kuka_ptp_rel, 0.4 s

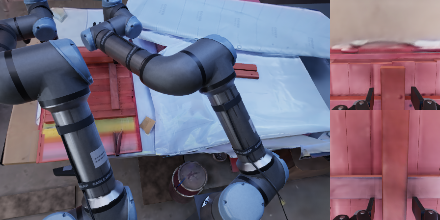R joints -59 -143 -54 -72 92 -59, 766 71 57, 0 4 -100, 100 1 0, 56. L joints -74 -134 -68 -67 93 -75, 767 342 74, 0 5 -100, 100 0 0, 55. Camera -73 47 908, 51 -17 -84, -17 -98 9

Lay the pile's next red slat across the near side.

R: PTP_REL {A1 -0.04, A2 0.81, A3 1.20, A4 -1.94, A5 0.00, A6 -0.04}
R: GRIP(56.1)
L: PTP_REL {A1 0.03, A2 0.99, A3 1.14, A4 -2.08, A5 0.00, A6 0.03}
L: GRIP(55.5)
